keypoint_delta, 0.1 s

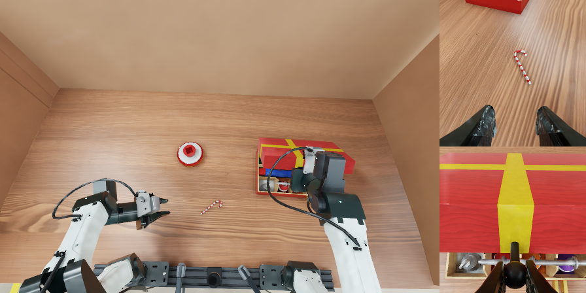R 257 670 243, 4 80 60, 100 0 -7, 17. L -181 731 146, 83 50 22, 26 0 -97, 27. Camera 862, 0 89 45, 100 1 0

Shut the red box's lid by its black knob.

R497533479504506492495506493 L500500500499500504501500496
